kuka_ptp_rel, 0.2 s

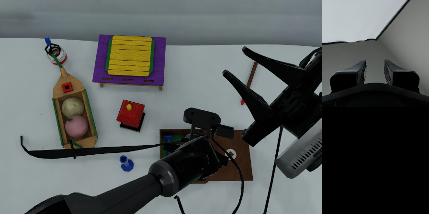R joints 8 80 -53 -54 -61 14, 341 -74 482, 49 83 26, -61 54 -58, 30. L joints -53 130 -92 14 47 -50, 316 -58 96, 27 -6 -96, 20 98 -1, 25. Camera 163 18 791, 36 2 -93, 6 -100 0

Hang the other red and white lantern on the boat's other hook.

R: GRIP(30.1)
L: PTP_REL {A1 -1.46, A2 0.12, A3 -0.01, A4 0.82, A5 1.46, A6 -5.50}
L: GRIP(25.8)
